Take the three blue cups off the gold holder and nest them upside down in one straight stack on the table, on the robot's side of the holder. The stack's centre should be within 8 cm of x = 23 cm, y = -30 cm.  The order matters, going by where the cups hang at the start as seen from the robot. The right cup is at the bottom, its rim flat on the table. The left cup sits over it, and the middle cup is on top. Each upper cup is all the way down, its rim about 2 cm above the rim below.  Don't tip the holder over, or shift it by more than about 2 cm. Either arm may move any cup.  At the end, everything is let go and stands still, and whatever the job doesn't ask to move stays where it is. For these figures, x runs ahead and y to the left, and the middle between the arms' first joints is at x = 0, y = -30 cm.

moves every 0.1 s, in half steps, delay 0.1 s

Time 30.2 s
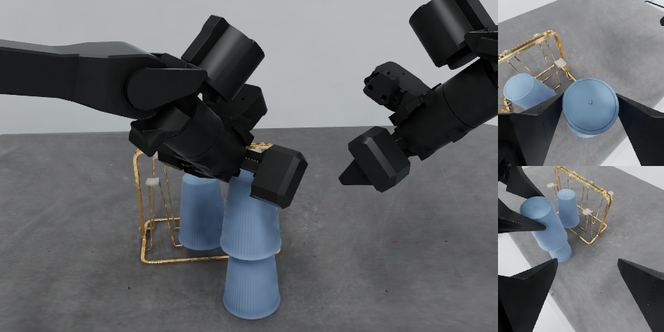C527 R532571383447573543565502576076 L501579385543571556580499440058

L500584500
L500572500
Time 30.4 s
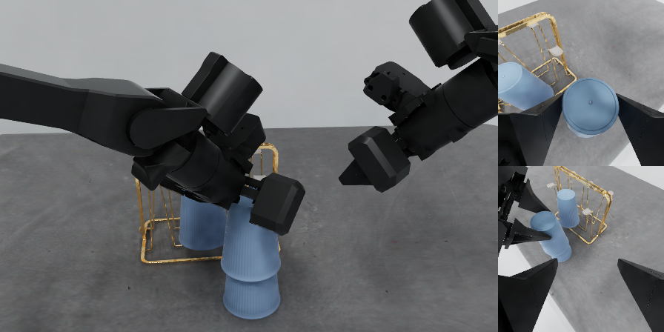C527 R532571383447573543565502576076 L500588385543571556580498440058

L500550500
L500540500
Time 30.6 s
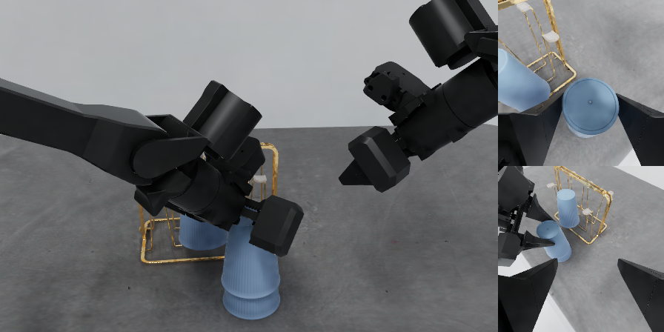C527 R532571383447573543565502576076 L500594384543570556580498440058

L500520500500500498520
L500510500500500500520
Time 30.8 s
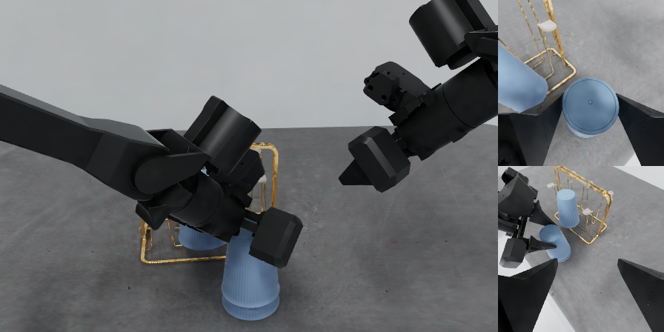C527 R532571383447573543565502576076 L500598384544570556580498440061

L498506500500500500513
hold
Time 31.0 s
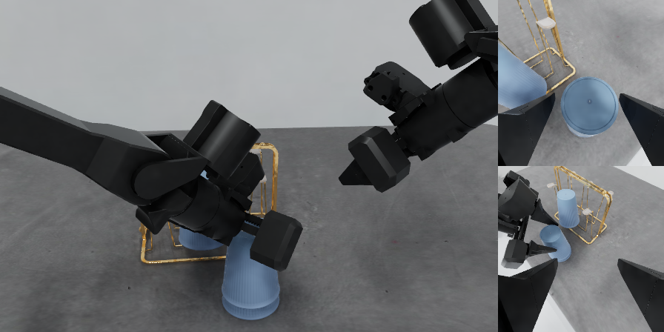C527 R532571383447573543565502576076 L500598384544570556580498440078

hold
hold
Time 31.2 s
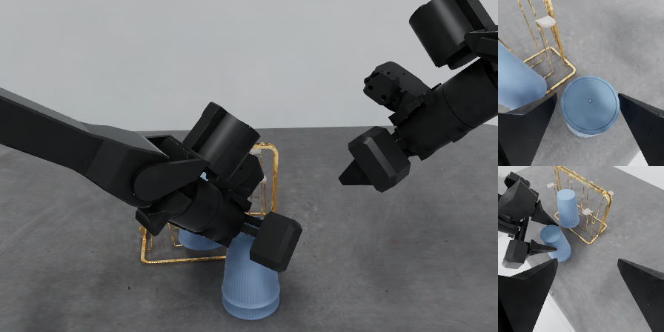C527 R532571383447573543565502576076 L500599384544570556580498440076

hold
L500470500
L500442500
